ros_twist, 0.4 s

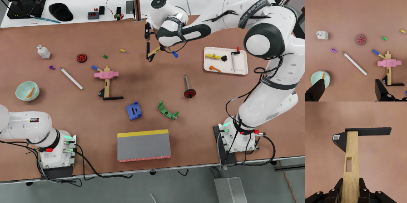R 505 -135 192, 17 -11 -98, 98 -9 18, 31. L 526 488 489, 6 0 -100, -6 -100 -1, 89. Camera -264 -18 1050, 42 -2 -91, -8 -100 -1

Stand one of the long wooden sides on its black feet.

right_twist: {linear: {x: -0.028, y: 0.023, z: 0.011}, angular: {x: 0.27, y: 0.17, z: -0.70}}
right_gripper: {position: 0.000}
left_twist: {linear: {x: 0.000, y: 0.000, z: 0.000}, angular: {x: 0.00, y: 0.00, z: 0.00}}
left_gripper: {position: 0.089}
